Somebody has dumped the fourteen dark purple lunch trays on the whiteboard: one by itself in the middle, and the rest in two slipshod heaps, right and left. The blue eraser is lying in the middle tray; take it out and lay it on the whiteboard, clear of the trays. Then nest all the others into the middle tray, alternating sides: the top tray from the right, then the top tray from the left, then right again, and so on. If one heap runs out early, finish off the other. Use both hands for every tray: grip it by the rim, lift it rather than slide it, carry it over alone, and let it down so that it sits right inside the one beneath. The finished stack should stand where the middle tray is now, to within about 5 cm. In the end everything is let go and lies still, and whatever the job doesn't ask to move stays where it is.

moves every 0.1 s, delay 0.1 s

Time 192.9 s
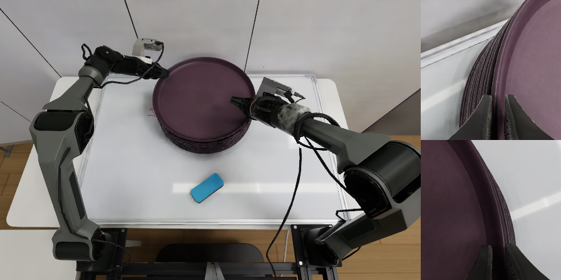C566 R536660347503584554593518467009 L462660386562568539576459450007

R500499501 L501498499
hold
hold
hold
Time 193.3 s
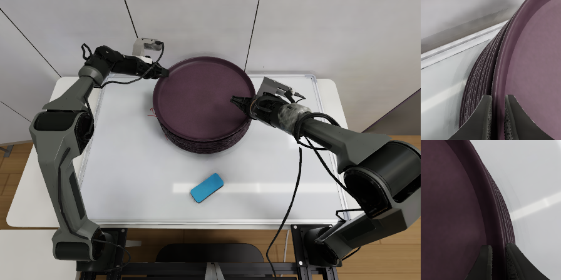C566 R536660347503584554592519466009 L462660387562568539577459450007

R500499501500500500520 L500499500500500500520
R500499501500500500520 L500499500500500500520
R499499500500498499514 L500500500500500500514
R496502496499495497500 L499504500
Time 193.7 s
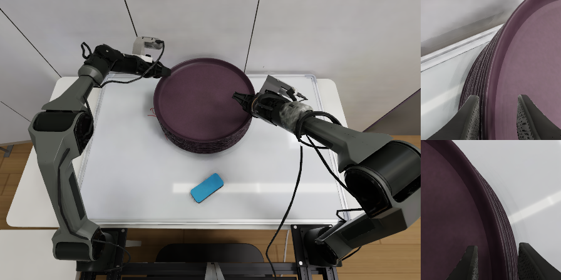C566 R537659349503583555589522461027 L463658386562568540576460449025

R496503496499495497500 L497507500
R497503496499496498500 L497507500
R498503496499497498500 L497506500
R498495495 L495500499
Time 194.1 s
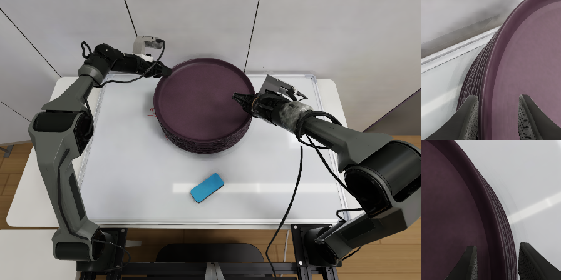C566 R537659349503583555591521463027 L463657386562568540576460449026

R498487493 L493495497
R501473487 L490483494
R502461484 L486473491
R509463477 L481469487
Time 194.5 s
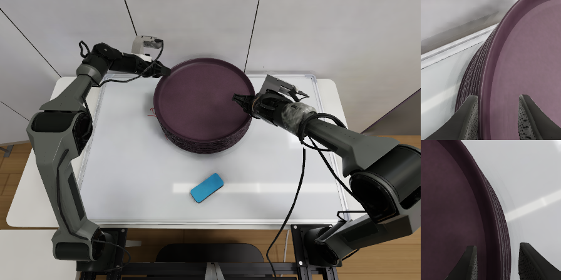C566 R538655345504584554592518465027 L462656385562568539576459449026

R515471471 L478471484
R516482473 L481479485
R519492471 L479487482
R522496469 L477492479
